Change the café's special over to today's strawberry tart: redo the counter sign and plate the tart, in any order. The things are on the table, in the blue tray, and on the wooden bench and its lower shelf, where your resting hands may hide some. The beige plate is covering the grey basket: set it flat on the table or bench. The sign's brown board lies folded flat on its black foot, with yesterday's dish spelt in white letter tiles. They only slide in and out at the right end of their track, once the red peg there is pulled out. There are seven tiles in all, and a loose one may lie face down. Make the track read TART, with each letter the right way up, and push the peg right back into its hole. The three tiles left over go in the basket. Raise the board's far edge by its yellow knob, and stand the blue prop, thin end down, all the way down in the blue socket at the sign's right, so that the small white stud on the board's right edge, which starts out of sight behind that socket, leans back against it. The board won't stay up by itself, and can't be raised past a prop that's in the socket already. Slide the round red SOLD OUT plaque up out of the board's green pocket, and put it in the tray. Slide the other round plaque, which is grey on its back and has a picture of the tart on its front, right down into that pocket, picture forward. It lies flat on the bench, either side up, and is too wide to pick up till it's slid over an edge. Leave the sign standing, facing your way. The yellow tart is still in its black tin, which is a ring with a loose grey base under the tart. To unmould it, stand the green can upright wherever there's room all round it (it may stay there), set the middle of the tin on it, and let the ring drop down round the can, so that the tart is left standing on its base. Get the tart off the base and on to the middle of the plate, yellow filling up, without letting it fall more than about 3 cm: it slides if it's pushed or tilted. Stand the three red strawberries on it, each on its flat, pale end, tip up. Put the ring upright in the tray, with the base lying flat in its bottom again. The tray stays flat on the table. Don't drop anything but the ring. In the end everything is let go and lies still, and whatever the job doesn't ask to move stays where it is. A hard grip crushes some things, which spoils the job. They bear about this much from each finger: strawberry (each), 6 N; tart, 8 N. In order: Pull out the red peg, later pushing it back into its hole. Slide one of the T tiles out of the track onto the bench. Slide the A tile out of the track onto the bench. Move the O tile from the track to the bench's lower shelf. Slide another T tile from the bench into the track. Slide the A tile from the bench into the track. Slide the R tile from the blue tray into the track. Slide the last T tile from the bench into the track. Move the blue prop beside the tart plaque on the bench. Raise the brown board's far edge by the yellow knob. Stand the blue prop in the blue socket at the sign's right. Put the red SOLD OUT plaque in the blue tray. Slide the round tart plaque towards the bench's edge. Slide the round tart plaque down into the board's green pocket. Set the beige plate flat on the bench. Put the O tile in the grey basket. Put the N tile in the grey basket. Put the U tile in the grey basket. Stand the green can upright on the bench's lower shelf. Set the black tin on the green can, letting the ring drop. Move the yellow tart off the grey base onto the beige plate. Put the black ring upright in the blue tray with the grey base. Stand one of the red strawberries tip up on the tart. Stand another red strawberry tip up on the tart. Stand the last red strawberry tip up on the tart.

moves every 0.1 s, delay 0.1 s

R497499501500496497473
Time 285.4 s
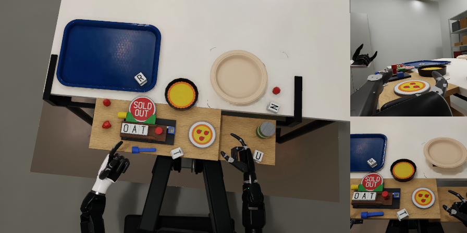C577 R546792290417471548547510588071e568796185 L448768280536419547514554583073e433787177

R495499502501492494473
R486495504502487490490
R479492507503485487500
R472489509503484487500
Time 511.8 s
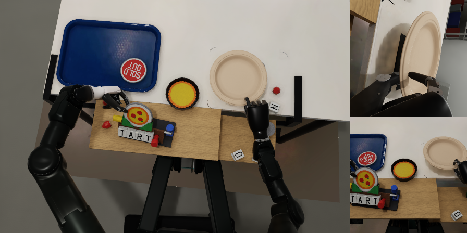C577 R566791334477553582486415551002e593779228 L454779320572546448515563576018e408722267

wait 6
R500497500502500500500 L492495505
R500495500504500501500 L484490511
R500492500506500502500 L481490513505502502500
R500492500505500502500 L483489514511503505500
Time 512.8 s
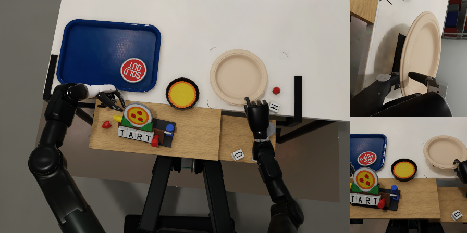C577 R566790335477550583487414549002e593779228 L448778322572547449514563577018e408721267

R499486497503498501500 L488493508514505508500
R499479494501497501500 L487496505515505510500
R494484482500493500500 L487496502514505509500
R492493471500491500500 L490495501513505508500
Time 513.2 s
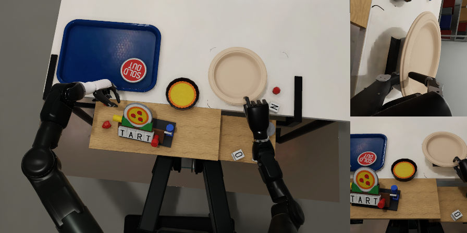C577 R563783333474546585487411544002e594779226 L444776325562563454514549586018e405718266

R493503471499492500500 L493495501510504506500
R491508470499492500500 L494496501510503507500
R489508467499492500500 L494498502512504508500
R491508471499493500500 L495497501510504506500
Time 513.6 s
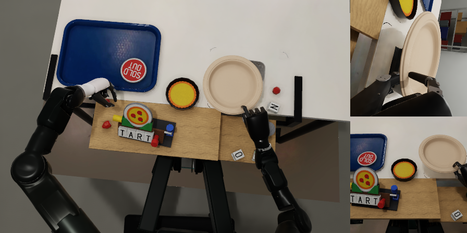C577 R560782323465546582482411542002e599780219 L441775326553575461515537592018e400714262

R490510470499493499500 L496498500507502505500
R488509467500492499500 L496499500507502505500
R489508471500493500500 L499498500505502503500
R491511470499493500500
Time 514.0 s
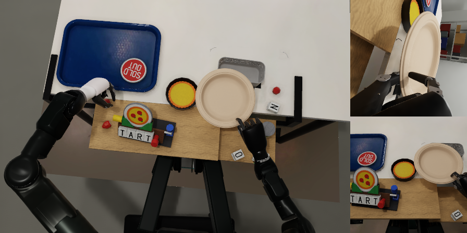C577 R555785312458547578478412541002e602781212 L440775326546582467517528594018e397713260

R489511467500493500500
R490510471500494500500 L499500501
R489512471499493500500e509498485 L499500501
R488513468500492500500e510496485
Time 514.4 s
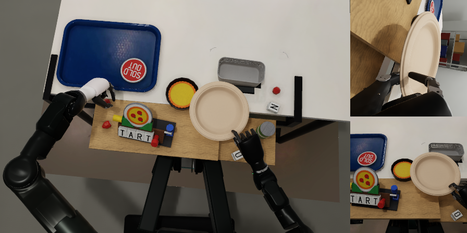C577 R551788301451547574475412539002e604781205 L440775326546583468517527595018e397712259

R491511472500493500500
R492513475499494499500
R493512477499494499500
R493511479499494500500
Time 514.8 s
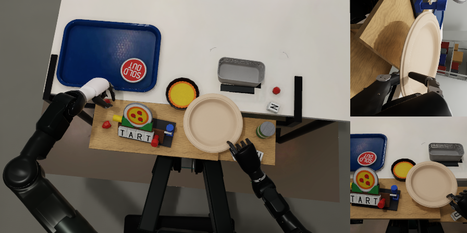C577 R546793291445547569470412537002e606781201 L440775326546583468517527595018e397712259

R495509483499495500500
R496507488500497500500
R498507490500497500500
R498508491500497500500
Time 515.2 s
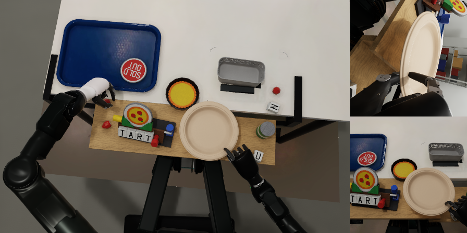C577 R544795286442547567469412535002e607781198 L440775326546583468517527595019e397712259

R497507493500496500500
R498507493500497500500
R498506494500497500500
R497505494500497501500
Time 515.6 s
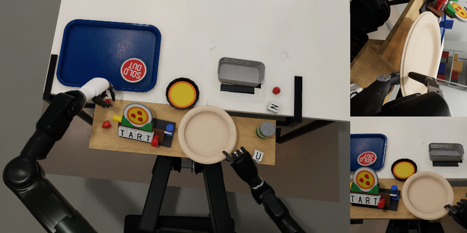C577 R543798284440547564467412534002e607781198 L440775326546583468517527595019e397712259

R498504495
R499502497
R499500498
R500500498
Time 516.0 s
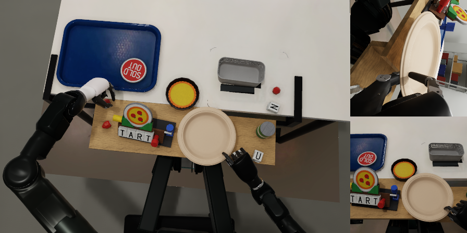C577 R543799283439547563467412534002e607781198 L440775326546583468517527595019e397712259

R500500498
hold
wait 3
R500505500498500499500
R500509500495500498500
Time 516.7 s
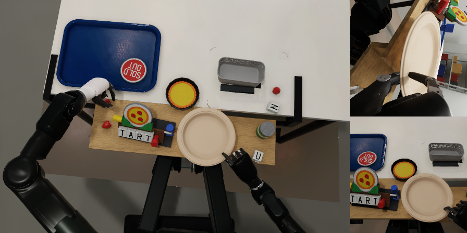C577 R543799283438547563467412533002e607781198 L440775326546583468517527595019e397712259

R500508501496500498500
R501507501497500499500
R501507501496500499500
R501508501496501498500
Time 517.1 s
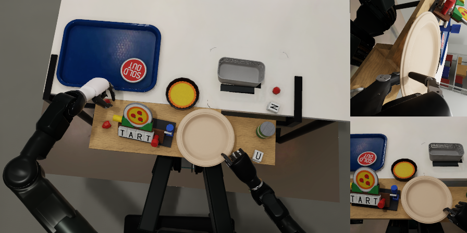C577 R543802282439551561465414537002e607781198 L440775326546583468517527595019e397712259

R501505501
R500505501e502498505
R499507501500500500500e500499506
R500505501
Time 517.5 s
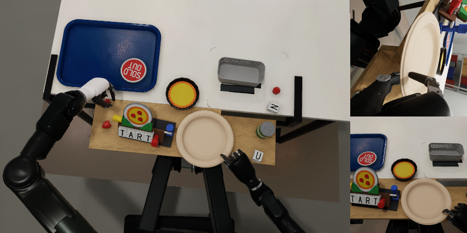C577 R542805281440553559464416540002e607781198 L440775326546583468517527595019e397712259

R501502503
R500502502
R500502502499500500534
R501502501499500500534
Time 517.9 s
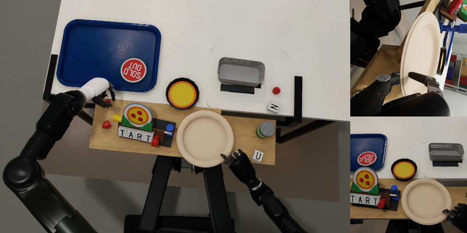C577 R543805282440553559464415539006e607780199 L440775326546583468517527595019e397712259

R501501501499500500522
R500499501500500500505
hold
hold
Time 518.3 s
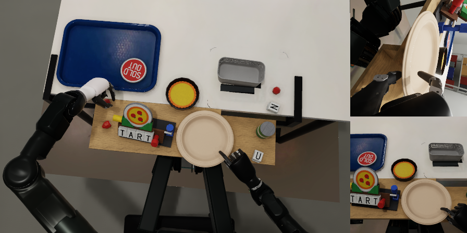C577 R543806282440553559464415540028e608780199 L440775326546583468517527595019e397712259

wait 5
R508500492
R516500483
R521500481494501499528
R523502482488502498528
R520499490485501497515
